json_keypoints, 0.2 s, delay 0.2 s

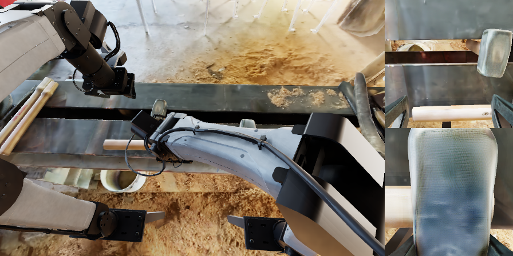R 213 64 30, 19 5 -98, 2 -100 -5, 49. L 352 239 160, 18 0 -98, 0 -100 0, 79. Camera 51 -6 549, 45 4 -89, 5 -100 -2
{"right": {"points": [190.0, 58.1, 147.4, 211.8, 98.4, 31.3, 213.3, 29.7, 28.1]}, "left": {"points": [330.1, 239.4, 277.7, 352.0, 190.1, 159.7, 351.7, 288.6, 159.7]}}

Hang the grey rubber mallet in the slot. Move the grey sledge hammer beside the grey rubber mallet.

{"right": {"points": [194.0, 52.6, 142.5, 220.1, 63.8, 25.3, 220.3, 38.7, 25.6]}, "left": {"points": [330.3, 239.4, 277.7, 352.2, 190.2, 159.7, 351.9, 288.7, 159.6]}}
